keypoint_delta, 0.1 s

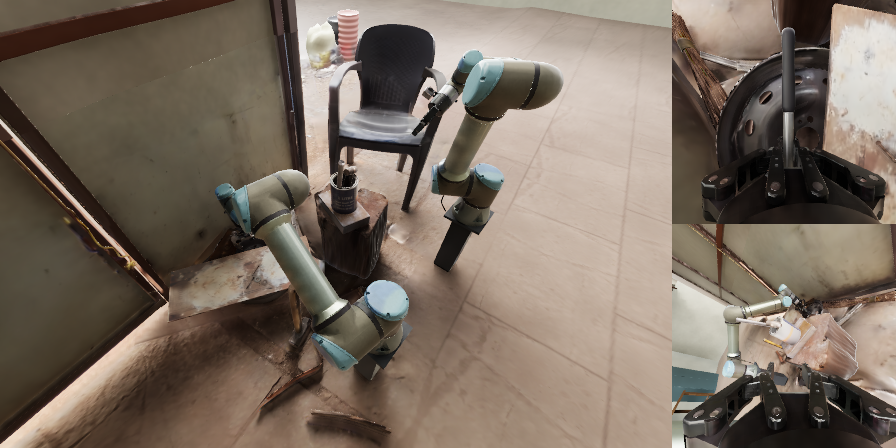R 332 628 1069, -66 50 -56, 1 75 66, 48. L -416 1088 883, 12 99 4, 36 -1 -93, 18. Camera 919, 0 75 66, 100 0 0

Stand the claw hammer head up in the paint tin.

R500500500500497497500503503 L521440509494501513503501478
